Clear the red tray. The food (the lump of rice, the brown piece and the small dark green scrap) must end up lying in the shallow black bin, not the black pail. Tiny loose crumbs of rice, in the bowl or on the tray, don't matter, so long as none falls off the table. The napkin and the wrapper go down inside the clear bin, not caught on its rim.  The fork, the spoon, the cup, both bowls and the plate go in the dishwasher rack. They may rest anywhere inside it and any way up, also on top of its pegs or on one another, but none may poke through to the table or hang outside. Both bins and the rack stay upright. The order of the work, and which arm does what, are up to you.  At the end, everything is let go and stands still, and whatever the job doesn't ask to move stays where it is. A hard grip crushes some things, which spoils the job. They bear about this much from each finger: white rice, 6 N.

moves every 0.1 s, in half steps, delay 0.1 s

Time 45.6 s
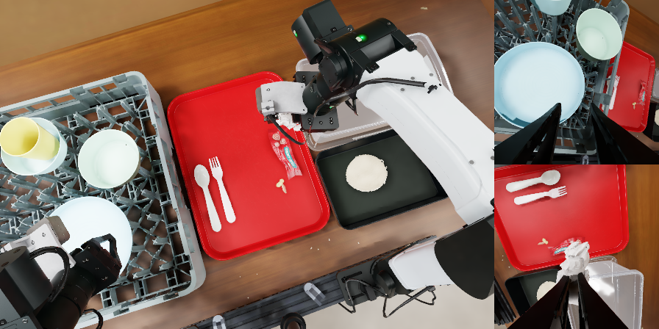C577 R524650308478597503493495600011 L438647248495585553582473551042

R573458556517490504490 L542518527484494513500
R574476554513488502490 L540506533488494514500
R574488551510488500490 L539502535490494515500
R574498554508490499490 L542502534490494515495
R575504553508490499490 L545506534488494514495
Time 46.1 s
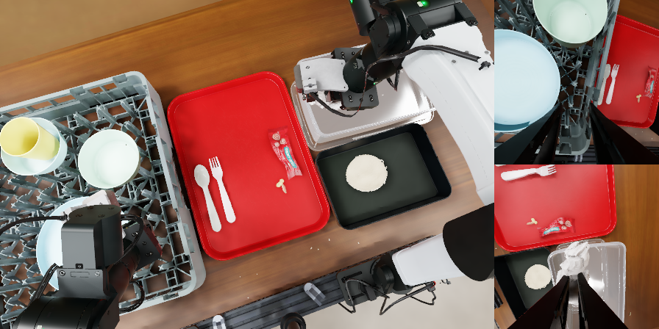C577 R540647317477597507490491599011 L452651255494590542587484546039

R575504553508490499490 L545506534488496514500
R577504554507490497490 L545506534488496514500
R577504554507490497490 L546506532488498514500
R578504552507490497490 L546506532488500514500
R578512549507490497490 L548508533488500514494
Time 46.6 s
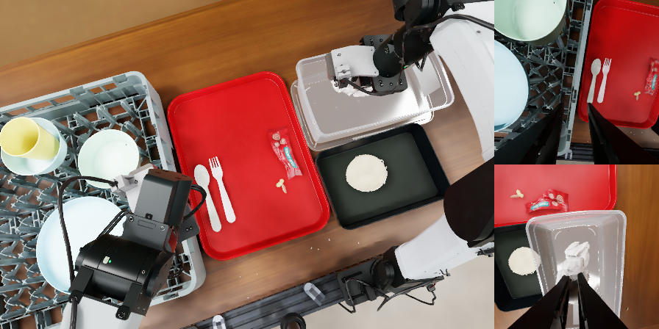C577 R554651326479598505487492599011 L465653263490594533590495543036

R578518549507490497490 L551510535488502514494
R574522547505490496490 L551510535489502512500
R562538541503492495490 L539524535491504513500
R548554533502494497490 L530538533491504513500
R541562526501494496490 L522548528488504514500
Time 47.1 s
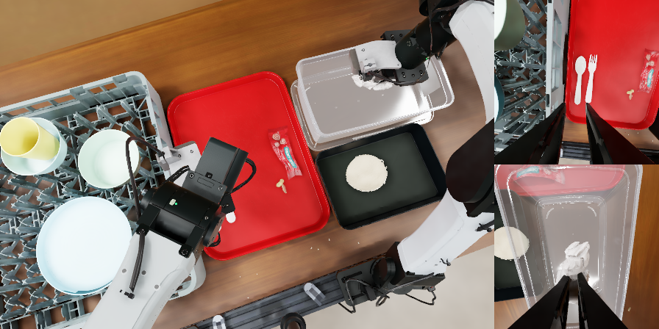C577 R567659333479598503482493598011 L477656271487596525593503537030

R532572513495496497490 L506558523491502513500
R526576501491498496490 L493558520495502511500
R521572498491500496490 L484554513496502509500
R519560497493500495490 L479554502493504510500
R521536498 L474544492492502511500
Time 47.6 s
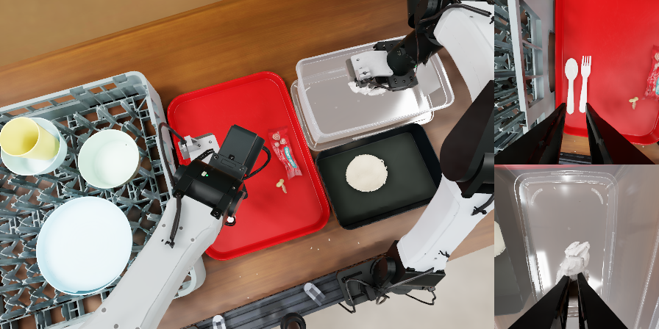C577 R569673335479598499480496598011 L482666276485596522594507534030

R521530498 L471544489492502511500
R520528499498500496490 L471540492493500510500
R521530498495502497490 L470542491493500510500
R519530497495502497490 L469540488490500510500
R520526499 L472536488490500510500
